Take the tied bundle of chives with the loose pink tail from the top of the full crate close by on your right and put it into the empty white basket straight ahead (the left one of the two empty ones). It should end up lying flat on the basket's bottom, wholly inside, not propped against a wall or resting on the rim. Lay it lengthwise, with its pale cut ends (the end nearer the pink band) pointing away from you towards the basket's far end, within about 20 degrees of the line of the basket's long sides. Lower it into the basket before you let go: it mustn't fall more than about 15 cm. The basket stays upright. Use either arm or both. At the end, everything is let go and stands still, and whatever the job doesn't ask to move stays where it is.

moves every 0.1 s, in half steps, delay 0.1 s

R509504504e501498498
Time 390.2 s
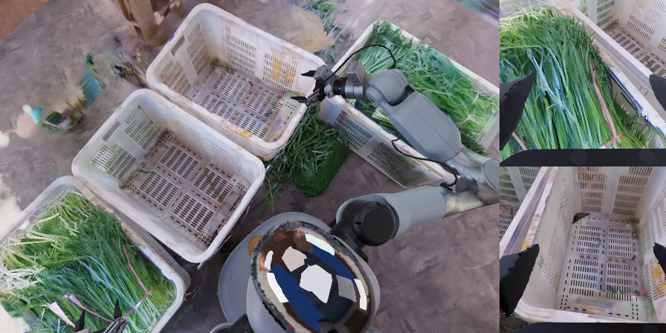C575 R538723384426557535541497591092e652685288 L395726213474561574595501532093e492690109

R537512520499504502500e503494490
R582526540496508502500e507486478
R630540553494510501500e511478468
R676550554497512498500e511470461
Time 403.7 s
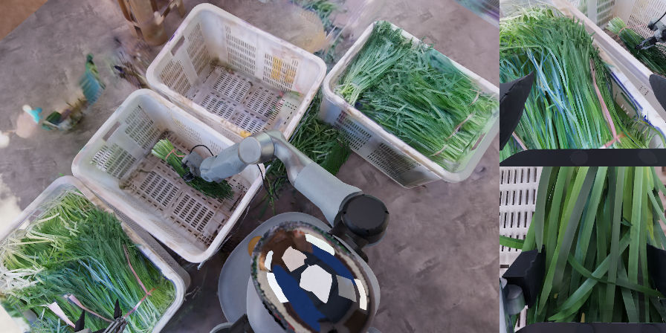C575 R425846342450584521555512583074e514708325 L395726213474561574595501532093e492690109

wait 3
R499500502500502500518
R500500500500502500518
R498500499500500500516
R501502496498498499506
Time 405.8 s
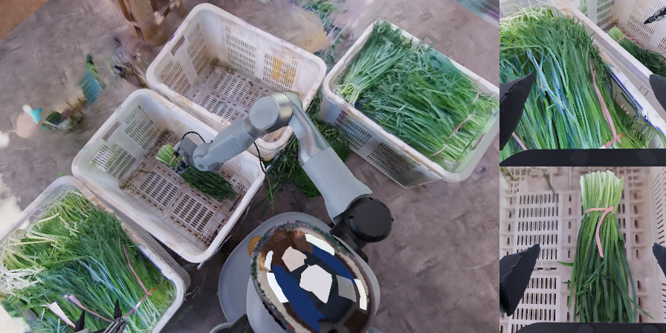C575 R425805344451584522556511582091e523675340 L395726213474561574595501532093e492690109

R498384493e549442524
R497384490
R494382491
R498382493
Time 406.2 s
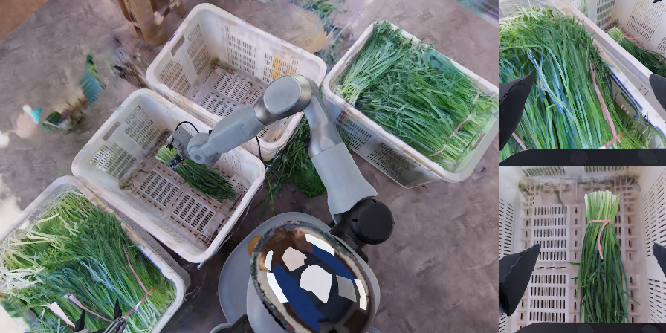C575 R425782344451584522556511582091e531662344 L395726213474561574595501532093e492690109

R498430493e528470506
R496476495e514500505
R503504492
R501500496
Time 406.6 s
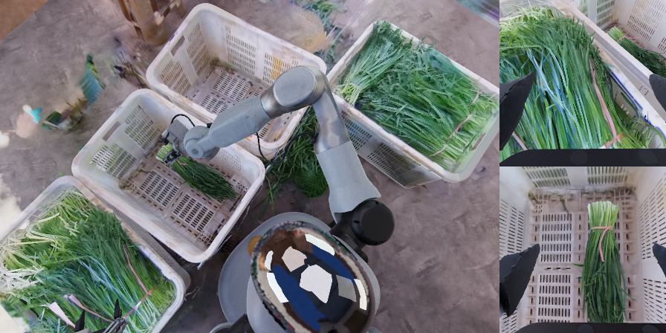C575 R425770343450584522556512582091e535656344 L395726213474561574595501532093e492690109

hold
hold
hold
hold
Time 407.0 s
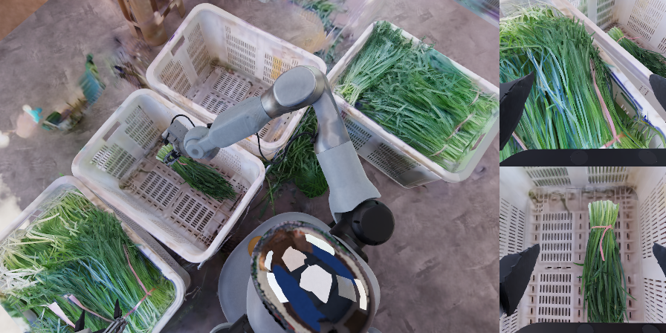C575 R425770343450584521555512582091e535656345 L395726213474561574595501532093e492690109

hold
hold
hold
hold
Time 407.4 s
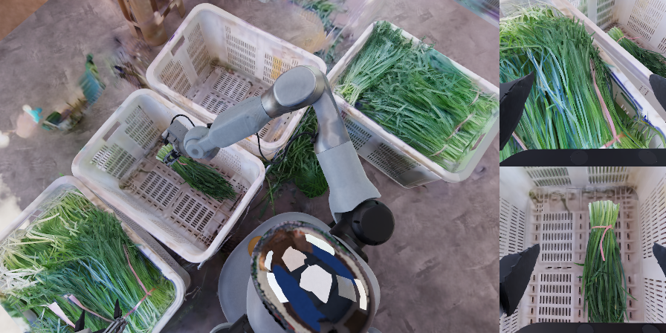C575 R425770343450584521555512582091e535656345 L395726213474561574595501532093e492690109

hold
hold
hold
hold
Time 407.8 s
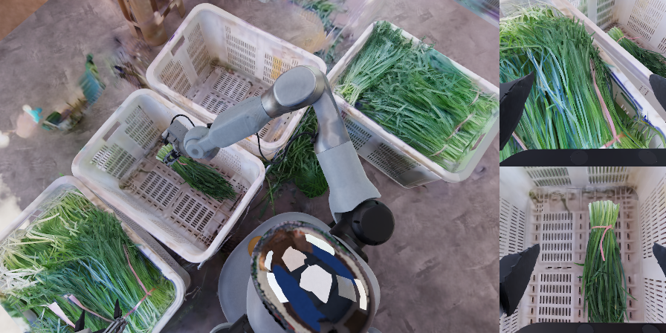C575 R425770343450584521555512582091e535656345 L395726213474561574595501532093e492690109

done
